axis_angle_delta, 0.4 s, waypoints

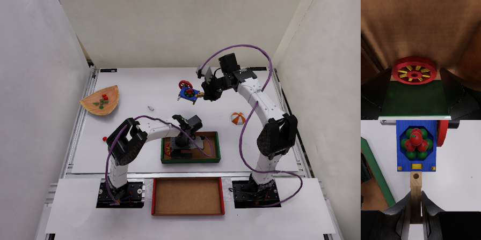R 390 -87 192, 27 66 -70, 92 -39 -1, 14. L 204 62 1, 0 -1 -100, -100 0 0, 82. Camera -181 18 937, 51 1 -86, 0 -100 -1

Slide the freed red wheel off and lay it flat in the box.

right position: 0.1 -0.2 -0.1; rotation: -0.77 -0.32 -0.56 0.7; gripper: 0.0
left position: 0.0 0.0 0.4; rotation: -0.66 -0.75 -0.03 0.2; gripper: 8.1
